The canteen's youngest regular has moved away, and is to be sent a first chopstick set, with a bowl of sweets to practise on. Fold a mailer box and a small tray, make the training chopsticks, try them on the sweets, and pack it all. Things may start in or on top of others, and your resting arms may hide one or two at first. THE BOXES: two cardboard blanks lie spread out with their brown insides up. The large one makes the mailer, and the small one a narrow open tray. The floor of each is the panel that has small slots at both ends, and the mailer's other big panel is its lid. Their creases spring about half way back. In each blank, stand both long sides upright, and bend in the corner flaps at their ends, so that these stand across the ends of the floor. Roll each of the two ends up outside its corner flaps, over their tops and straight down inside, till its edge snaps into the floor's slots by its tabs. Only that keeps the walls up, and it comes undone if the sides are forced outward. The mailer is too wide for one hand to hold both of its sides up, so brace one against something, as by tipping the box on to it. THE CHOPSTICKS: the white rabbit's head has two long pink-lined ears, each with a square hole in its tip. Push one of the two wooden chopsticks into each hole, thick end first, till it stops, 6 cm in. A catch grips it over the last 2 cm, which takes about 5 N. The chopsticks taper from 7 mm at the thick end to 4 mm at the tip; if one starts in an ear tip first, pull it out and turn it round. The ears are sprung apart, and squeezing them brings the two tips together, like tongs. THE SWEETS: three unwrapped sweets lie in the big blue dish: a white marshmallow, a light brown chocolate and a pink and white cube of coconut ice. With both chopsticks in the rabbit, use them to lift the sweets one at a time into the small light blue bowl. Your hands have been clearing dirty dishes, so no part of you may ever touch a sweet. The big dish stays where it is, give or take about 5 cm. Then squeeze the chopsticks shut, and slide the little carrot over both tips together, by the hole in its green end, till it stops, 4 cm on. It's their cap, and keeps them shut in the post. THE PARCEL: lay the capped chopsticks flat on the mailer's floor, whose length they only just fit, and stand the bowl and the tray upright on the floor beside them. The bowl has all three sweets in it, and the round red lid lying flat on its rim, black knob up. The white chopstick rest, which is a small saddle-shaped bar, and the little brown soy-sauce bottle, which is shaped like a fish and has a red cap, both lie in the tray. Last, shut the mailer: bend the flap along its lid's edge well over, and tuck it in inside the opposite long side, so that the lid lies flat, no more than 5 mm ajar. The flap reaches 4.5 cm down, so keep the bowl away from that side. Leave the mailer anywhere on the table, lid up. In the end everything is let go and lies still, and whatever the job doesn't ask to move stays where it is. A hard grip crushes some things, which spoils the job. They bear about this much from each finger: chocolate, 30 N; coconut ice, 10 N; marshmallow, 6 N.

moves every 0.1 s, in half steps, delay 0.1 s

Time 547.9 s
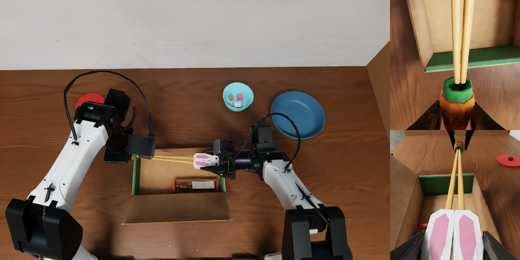C565 R505688310405531507508501600045 L449691315505600498493498400023

L517500494
L517500494
L516502496
L511500497
L506500500
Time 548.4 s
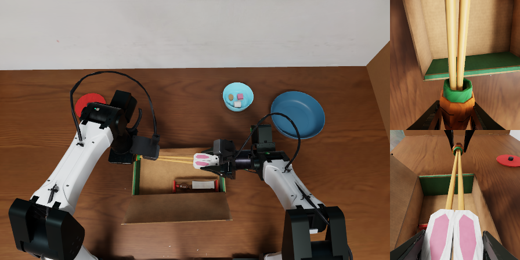C565 R505688310405531507508501600045 L452691314505600498493498400023

L503502500
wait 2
R497498497 L514500497500502494490
R494496497500498500490 L530500496500504492490
R491494494501496501490 L541500493499504487490
R491492494501496504490 L549498490496504484490
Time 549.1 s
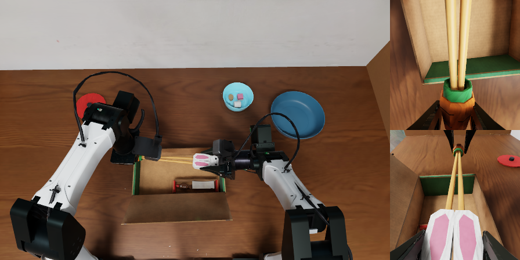C565 R505688310405531507507501600045 L454691314505600498492498400023

R493490496 L545498491497502483490
R494490497 L542498494497500486490
R493490496501496504490 L537496494497500486490
R493488496501496504490 L544496493497502483490
R491488494503494506490 L552494490497504480490
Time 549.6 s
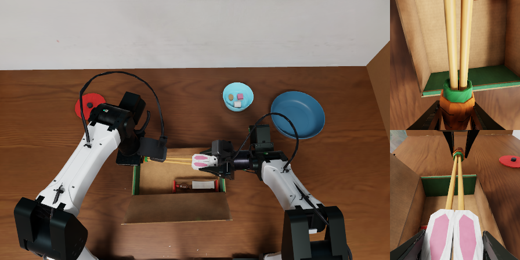C565 R504688309405531506507502600045 L457691313507600497492497400023

R490486493501494507490 L561494490496506479490
R490486493503494506490 L559494488496506479490
R489486492501494507490 L565494488496506476490
R489484492501494507490 L571492486496508473490
R487484490501494507490 L573490486494508472490
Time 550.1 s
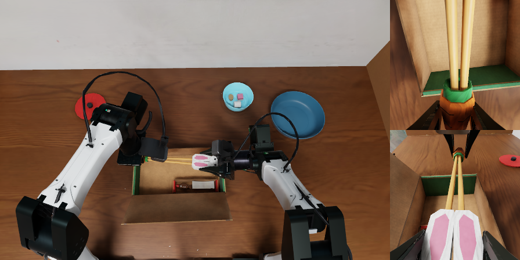C565 R504688309405531506507502600045 L458691313505600497492497400023

R486484492503492508490 L578490484494508469490
R484482490503492508490 L585490483494508466490
R483482489503492508490 L589488481494508466490
R483482489501492510490 L588488480493508465490
R483482489501492510490 L588488480493508465490
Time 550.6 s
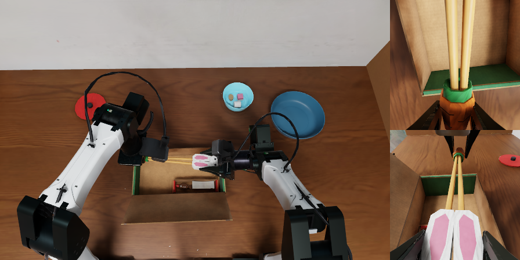C565 R504688309405531506507502600045 L458692313504600497492497400023

R484482487501492510490 L588488480493508465490
R484482487501492510490 L588490480493508465490
R484482487501492510490 L588490480491508463490
R484482487501492510490 L588490480491508463490
R484482487500492508490 L588490480491508463490
R483482486501492510490 L586490479491508463490
R483482486501490510490 L586490479491508463490
R483482486501490510490 L585490480491508463490
R484482487501490510490 L583490479493510465490
R483480489501490510490 L582490480493510465490
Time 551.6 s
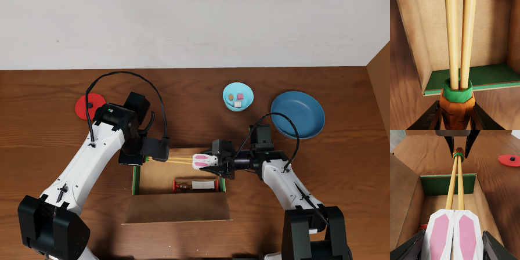C565 R505688310405531506507501600045 L458691313503600498492498400023

R482480487501490510490 L582490480493510465490
R482482487503490511490 L581490479493510465490
R482482487503490511490 L581490479493510465490
R482482487501490510490 L581490479493510465490
R482482487501490510490 L581490479493510465490
R482482487503490511490 L581490479493510465490
R482482487503490511490 L579490480493510465490
R482482487501490510490 L581490481493510465490
R482482487501490510490 L582490480493510465490
R484484490501492510490 L568492483493508470490
R489488492501494507490 L554494486496506476490
R490490493500496506490 L541496490496504482490
R493494496501496504490 L528498494497504489490
R496496496500498503490 L516500496499502493490
R499500499500500500490 L503502500500500500490
L503500500500500500524
L504500499500500500524
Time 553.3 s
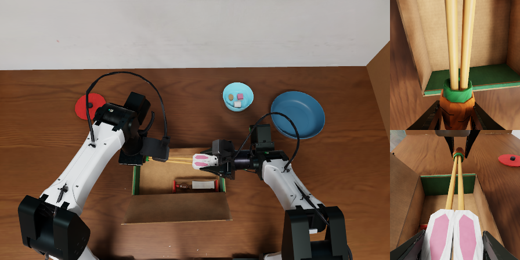C565 R505688309405532506507501600045 L458691313503600498492498400024

L504500501501500499519
L504500501
hold
hold
hold
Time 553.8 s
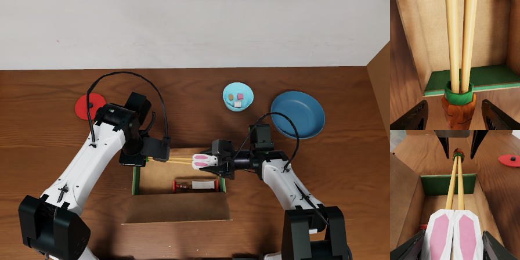C565 R504688309405531506507501600045 L458691313503600498493498400045

hold
L503478500
L503456500
L518446501500500494500
L534450500501500490500
L561472493497500483500
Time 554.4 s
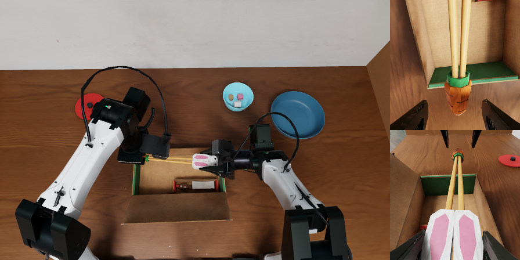C565 R504688310405531506507501600045 L459685313504600499492499400045

L582484488496500476500
L572494487494498477500
L572494487494496477500
L572490490494496477500
L574490494497496477500
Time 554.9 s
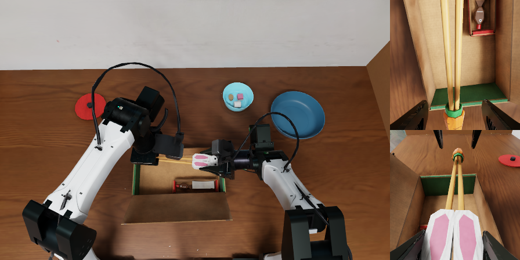C565 R504688310405531506507501600045 L472682311513599498491499400045

L552494496496498482500
L544494496496496484500
L541494498497498486500
L542494497499498484500
L540494497497498486500
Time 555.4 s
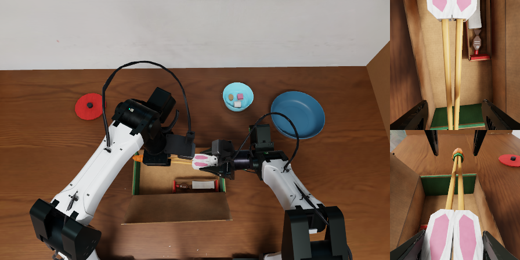C565 R504688309405531506507502600045 L481681310521598497492499400045

L533494496496498487500
L530494498497500489500
L530496498497500489500
L530494498500500489500
L527496498499500490500
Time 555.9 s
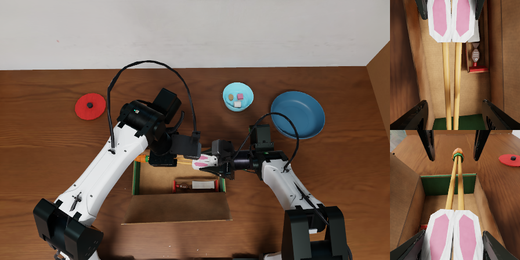C565 R504689309405531506507502600045 L485680310525597497493499400045

L520496500497500492500
L514496500497500492500
L511496500499500493500
L508496500499500493500
L508498500
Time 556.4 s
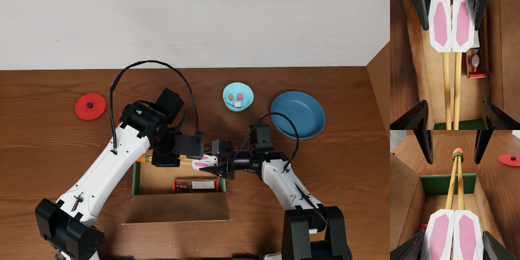C565 R504689309405531506507502600045 L487680310527596497493499400045

L508498500
L508498500
L507498499
L507498499
L507498499
L507498499
L507498499
L507498499
L507498499
L506498500
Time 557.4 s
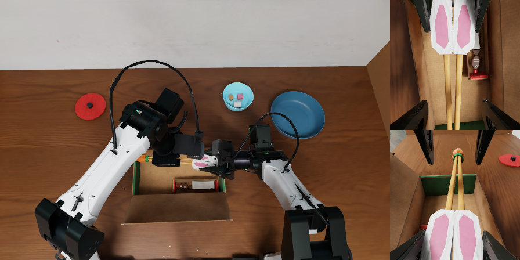C565 R504688309405531506507502600045 L488680310528596497493499400045

L504498499
hold
hold
hold
L503518503
L504532504
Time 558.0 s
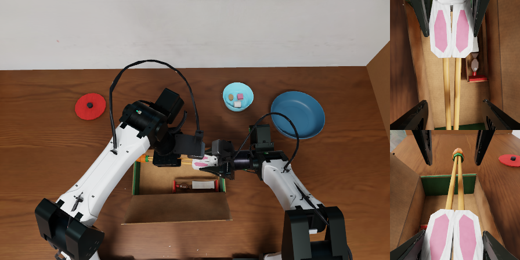C565 R504688309405531506507502600045 L489680310530595497492499400045

L500544497496498501500
L494540492493498504500
L494534492493498504500
L496532493494498503500
L494534492494500503500
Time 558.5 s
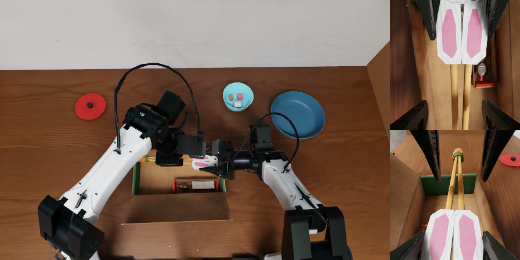C565 R504688309405531506507502600045 L490684312531595498493501400045

L494530489494500503500
L494528489494500503500
L493528490494500503500
L493528490
L494524489
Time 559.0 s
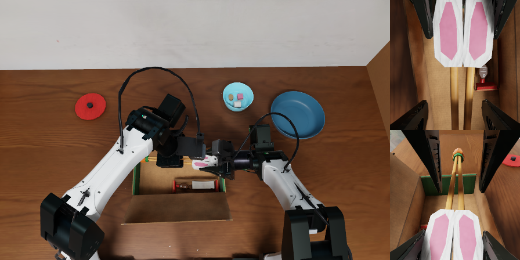C565 R504688309405531506507502600045 L490688312531595498494500400045

L494520489
L496516490
L494514492
L494514492
L494514492
L494514492
L494514492
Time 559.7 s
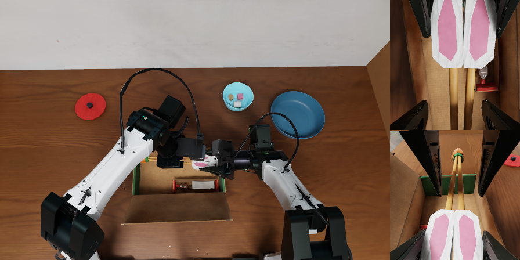C565 R504688309405531506507502600045 L490689311531595497494499400045

L496510493
L497506494
L499504496
L499504499
L499502499
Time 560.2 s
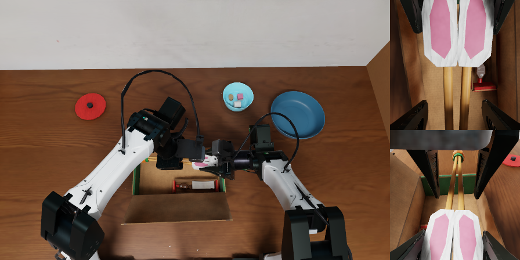C565 R504688309405531506507502600045 L489691310530595496494498400045

hold
L499500499500500500466
L499502499500500500466
L499502499500500500484
L500500497500500500494
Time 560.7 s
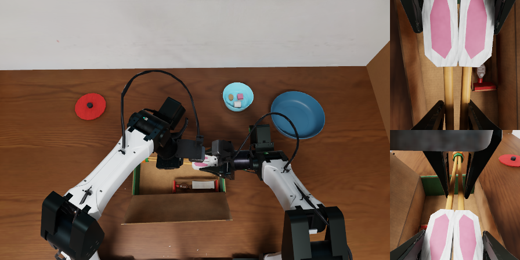C565 R504688309405531506507502600045 L489691310530595496494498400018

L500500497500500500494
L499500499500500500494
L499500499500500500504
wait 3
R499500501500500500514
R499500501500500500512 L500500500
R500498500500500500526
R500500500500500500518 L503496503
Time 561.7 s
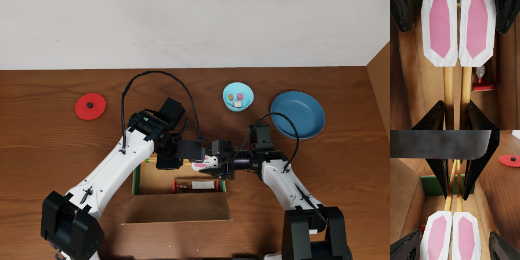C565 R504688309405531506507501600061 L489691310529595496494497400018

R500502500500500500509 L503496503
L501496501
L503496503
L503496503
R518480499 L503496503
R535456498 L501496501
R548428508508500500500 L503496503
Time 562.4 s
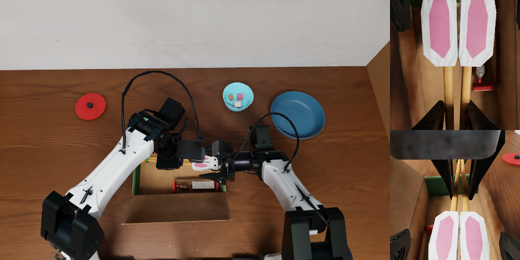C565 R505688307405532503506508599074 L489691310530595495494497400018

R555412521524500501500 L500496503
R554416520528498503500 L500496503
R547430518528498500500 L500496503
R538446518528498500500 L500496503
R526472517521498499500 L499504513508504503500
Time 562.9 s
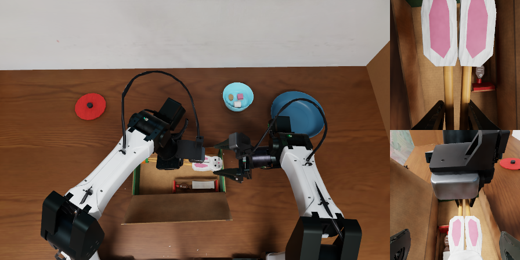C565 R515673306405531504507509599074 L489691310530595495494497400018

R516490518516498499500 L497510523514510506500
R510498516510498499500 L494510517513510507500
R510502516 L490516516511512511500
R510504516 L490520516513514513500
R510506516 L490520518516516513500
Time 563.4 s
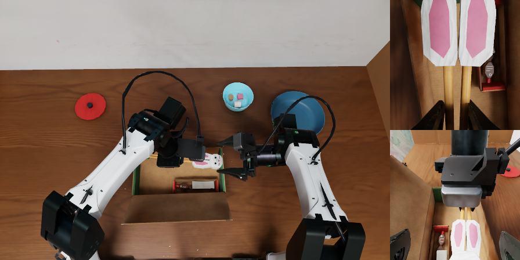C565 R516670306405531505505501600074 L489692313529596501491503400018

R510506516 L490518513511512511500
R510506516 L489518511510512513500
R510506516 L492518514511512511500
R510506516 L492520517513514513500
R510506516 L490522513510512513500
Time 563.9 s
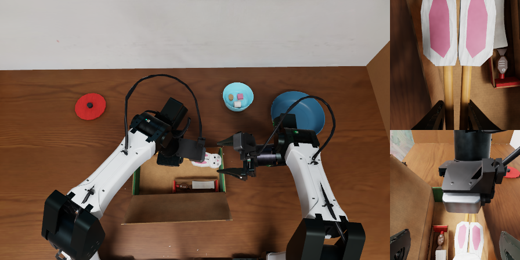C565 R516670307405531505505500600074 L489693316526596506485510402018

R507506513 L490518507507510510500
R504504507 L492514506504506510500
R503502506 L494510503503506508500
R503502506 L494508503503504506500
R503502506 L496506504503504506500
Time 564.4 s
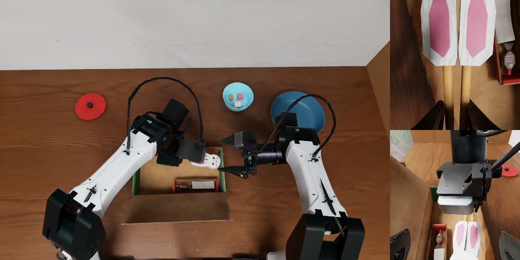C565 R517670308405531505506501600074 L488695317523597508481513403018

R503502506 L494506503503504506500
R501502504 L494506503503504506500
R503502503 L494506503501504504500
L494506503501504504500
L494506503501504504500
L497506503501504504500
L497506503
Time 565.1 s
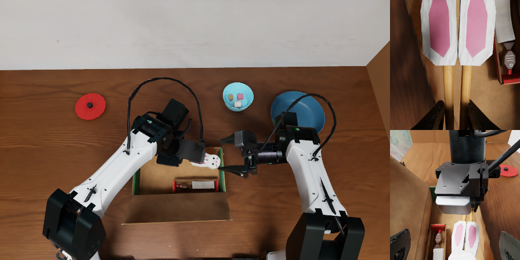C565 R517670308405531505506501600074 L488695317523597508481513403018

L494506503
L496504504
L496504504
L497504503
L497504503
L494504503
L496504504
L496504504
L497504503
L497504503
L496504504
L496504504
L496504504
L497518503503502511500
L496534501504502516500
L499544501504500518500
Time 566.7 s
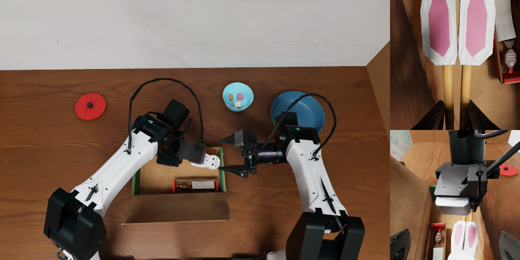C565 R517670308405531505506501600074 L488697317521597508479513403018

L496548499503500517500
L494550500503498514500
L496550499503498511500
L497550497501496510500
L499548496500496508500
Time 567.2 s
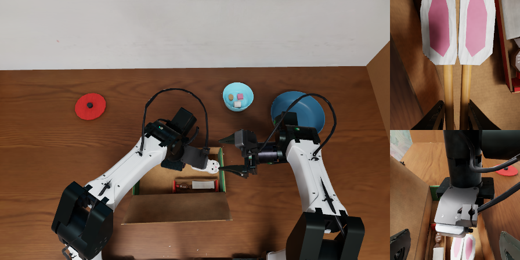C565 R517670308405531505506501600074 L489706317515598510476513404018

L499546496500496506500
L499542496
L497536497497496497500
L497530497496496490500
L499528496494496486500
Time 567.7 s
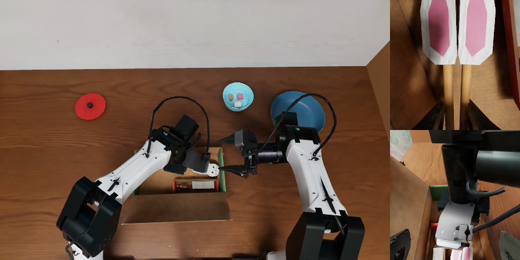C565 R517670308405531505506501600074 L490714317514598511476514404018

L499526493491498483500
L497522494493498482500
L499518496493498482500
L499510493494500486500
L501504496494502486500
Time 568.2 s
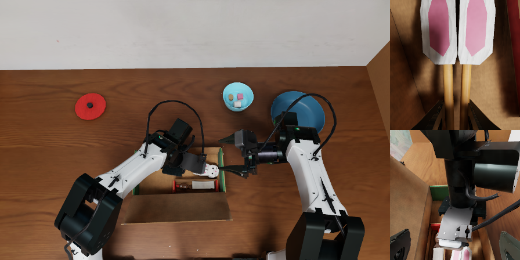C565 R517670308405531505506501600074 L489719316522597509479514403018

L503504497494502486500
L501504499496502484500
L500508497496500484500
L501510496496500484500
L501508496496502484500
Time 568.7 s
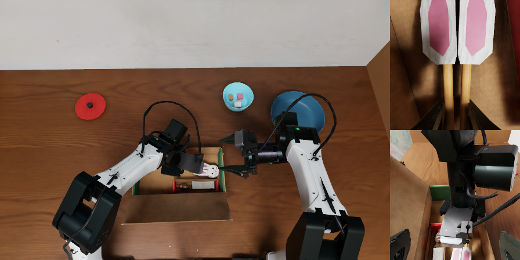C565 R517670308405531505506501600074 L490722316529595507480514403018

L501502496496502487500
L500500497497502492500
L501496499497502494500
hold
hold
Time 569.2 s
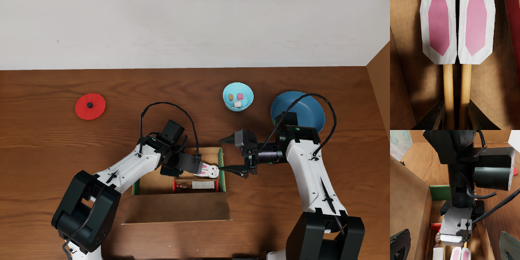C565 R517670308405531505506501600074 L490723316533594506480513403018

hold
hold
hold
hold
hold
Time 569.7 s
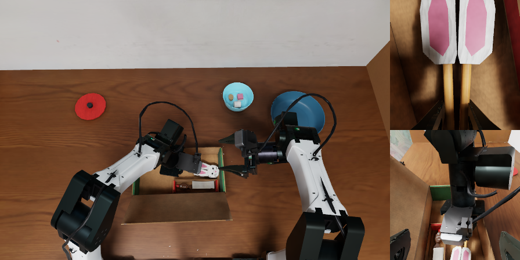C565 R517670308405531505506501600074 L490722316535594506480513403018

hold
hold
hold
L500498500500498500516
L501498501500498500516
L501498501500498500509
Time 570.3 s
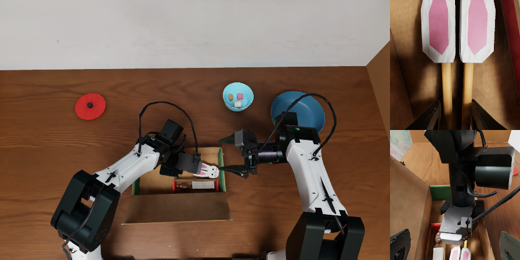C565 R517670308405531505506501600074 L490722315535594505480513403029

hold
hold
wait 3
L499494510
L499488516
L501474518
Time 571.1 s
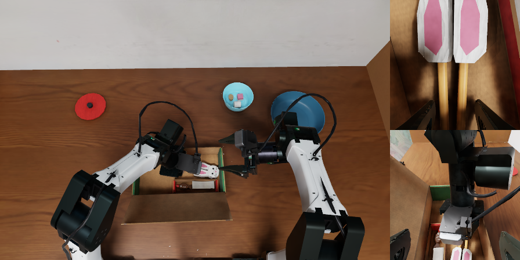C565 R517670308405531505506501600074 L490722315535594504480512403033

L500464517
L500454511
L501442510
L503422508508500497500
L506406508511500494500
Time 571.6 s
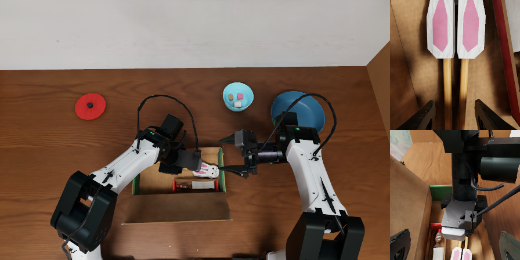C565 R517670308405531505506501600074 L489717315533594501480507402033

L507392510513500493500
L509392508513502493500
L509422508511502494500
L507450510511502494500
L506470506510500496500
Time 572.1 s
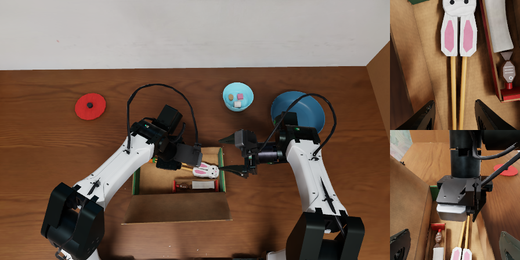C565 R517670308405531505506501600074 L489703315534594502481509402033

L504474504507500496500
L504474501507502496500
L504474501507502496500
L504474501507502496500
L504474501507502496500
L504474501507500496500
L504478501506500497500
L504488501
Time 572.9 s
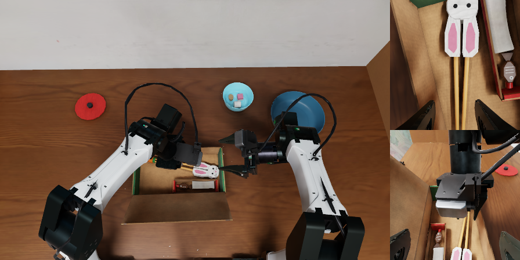C565 R517670308405531505506501600074 L489701315535594504481511403033

L503494500
L503494500
L503494500
L504494501
L504494501
L504494501
L503494503
L504494501
L503496503
L501496501
L501496501
L501496501
L501496501
L503496500
R511510525487524499492 L479478516501490499505
R524518552475546497492 L453460530501480496505
R534524551448566502488 L415468557503462492500
R535524544428576504492 L390484577503448489500
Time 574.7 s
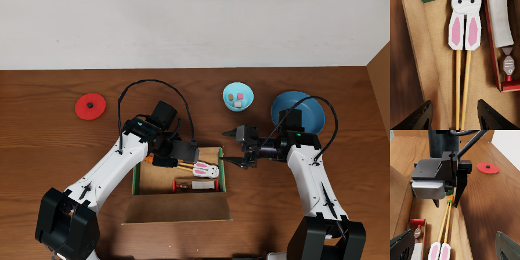C565 R520672317407532519518492598065 L485698318535593506487512402038

R537530545418580509488 L379504580500442489507
R540538554421584509491 L374522570494442489507
R543544559425586507487 L376530563491442489500
R545544562432588506491 L376538560490440487500
R547542563438588503488 L377546561487440487505
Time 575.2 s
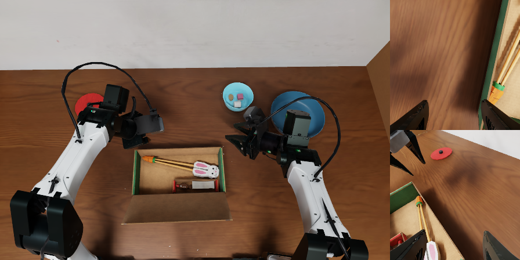C565 R527676330423542548560524576045 L459693336536590526527517405044

R544542566442588502491 L377554564486440486505
R548538573448588499485 L377552573487440484500
R554532585453590496489 L376540580491440486500
R555532583456590496495 L376536582493440484500
R557530582458590494500 L374538581493438484500
